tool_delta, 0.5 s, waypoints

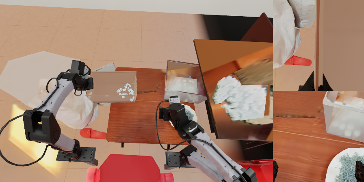R 201 794 366, -9 62 78, 99 -1 12, 93. L -268 792 503, 12 90 42, 99 -14 2, 3. Camera 953, 2 86 51, 100 -2 0

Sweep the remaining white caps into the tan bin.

R500500500500500500501 L568617558508511486497
